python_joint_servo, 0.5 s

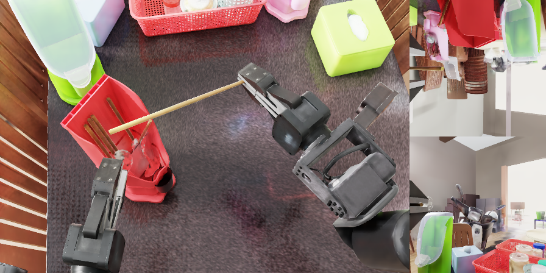R joints 19 -17 17 -131 -97 -11 -13, 445 -144 324, 97 23 0, 0 0 -100, 4. L joints 22 19 -5 -132 108 18 13, 401 88 323, 81 -58 0, 0 0 100, 30. Camera 179 69 888, 35 -18 -92, -46 -89 0
right.servo_j([0.332, -0.305, 0.292, -2.286, -1.689, -0.198, -0.234])
right.gripper.move(0.004)
left.servo_j([0.392, 0.340, -0.085, -2.299, 1.888, 0.315, 0.224])
left.gripper.move(0.030)

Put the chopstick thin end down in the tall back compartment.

right.gripper.move(0.000)
left.servo_j([0.222, 0.351, -0.183, -2.193, 1.904, 0.281, 0.255])
